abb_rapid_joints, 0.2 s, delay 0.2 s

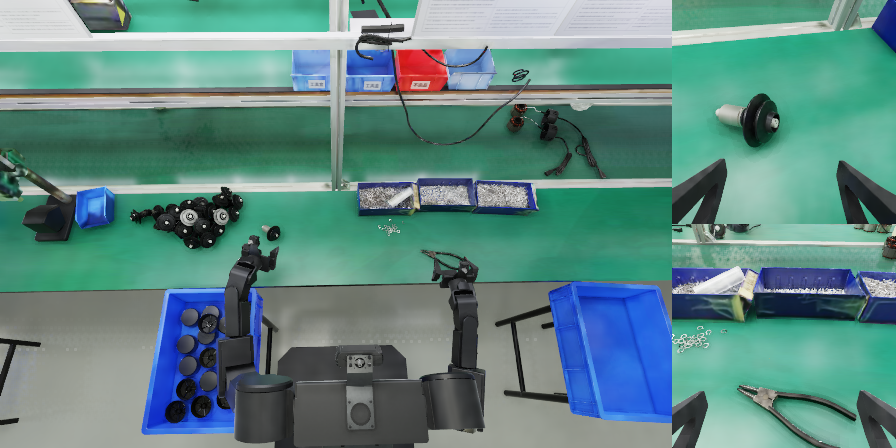R joints 8 21 -15 -105 -24 9 32, 424 -362 127, 94 1 -34, 2 -100 1, 99. L joints 10 -22 5 91 34 -21 -49, 491 281 101, 77 -34 -54, -33 -94 12, 74. Camera 65 58 1302, 39 -2 -92, -2 -100 1
T_ROB_R: MoveAbsJ [7.9,21.0,-15.4,-105.2,-23.8,9.2,31.6], vmax, fine, tool0;
T_ROB_R: g_MoveTo 99.4;
T_ROB_L: MoveAbsJ [9.6,-21.8,4.6,90.8,33.6,-21.5,-48.7], vmax, fine, tool0;
T_ROB_L: g_MoveTo 74.3;

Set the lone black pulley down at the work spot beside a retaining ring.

T_ROB_R: MoveAbsJ [8.8,23.8,-18.0,-103.3,-26.4,10.7,31.2], vmax, fine, tool0;
T_ROB_L: MoveAbsJ [21.7,-29.1,-0.1,71.2,48.8,-36.5,-57.8], vmax, fine, tool0;
T_ROB_L: g_MoveTo 60.2;
